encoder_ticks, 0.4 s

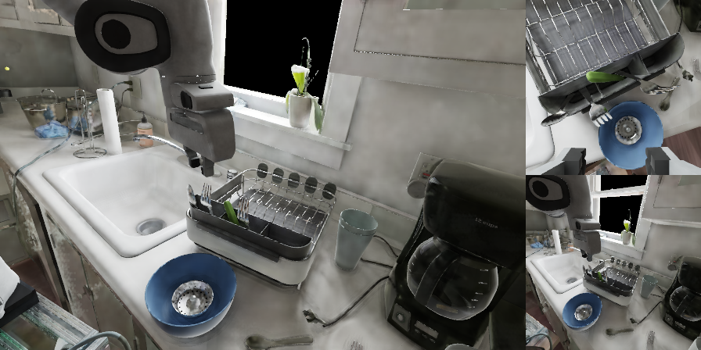R joints -38 -22 -15 -151 -13 136 30, 254 -339 284, 3 -13 -99, -48 -87 10, 42. Camera -109 -601 483, 85 32 -42, 40 -91 11
1619,1797,1881,334,1906,3594,2394,42

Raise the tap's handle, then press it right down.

1741,1911,1929,439,1819,3637,2644,42
